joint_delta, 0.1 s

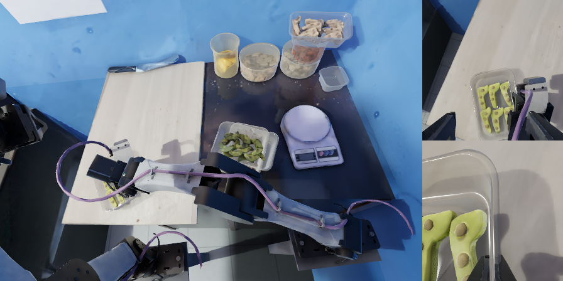R joints 68 151 125 -28 19 44, 283 319 38, 50 40 -77, 37 -90 -22, 3. L joints 32 76 100 -81 10 16, 258 379 358, 54 14 -83, 24 -97 -1, 46. Camera -2 1 703, 46 5 -89, -11 -99 -11

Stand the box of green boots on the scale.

R500470539452500500497 L500500500500500500499
